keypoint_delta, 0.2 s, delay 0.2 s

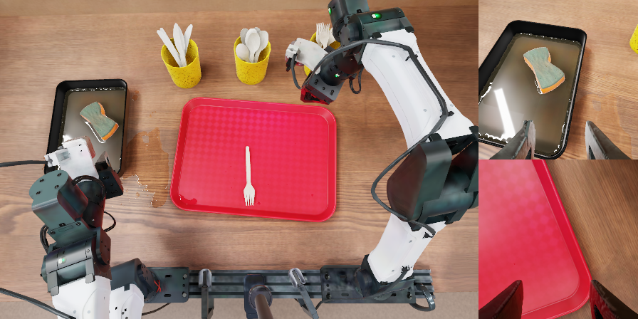R 154 640 361, -28 95 12, 47 3 88, 46. L -297 624 191, -22 54 81, 96 0 26, 37. Camera 790, -1 96 29, 100 1 0

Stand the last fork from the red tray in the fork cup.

R463496476535506466486502489 L500500500496500499505500501
